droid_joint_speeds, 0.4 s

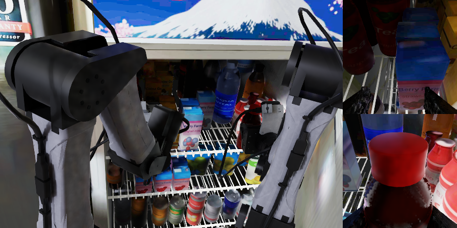R joints -36 101 13 74 -35 -7, 334 -290 74, 98 -2 -22, -3 -100 0, 47. L joints -41 97 26 38 -40 -18, 342 0 53, 90 4 -43, 2 -100 -6, 52. Camera -259 78 529, 81 -20 -55, -18 -98 8

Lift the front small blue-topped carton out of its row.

[0.00, 0.02, -0.01, -0.12, 0.00, -0.01, 0.34, 0.01, -0.01, 0.02, -0.05, 0.02, -0.02, 0.52]
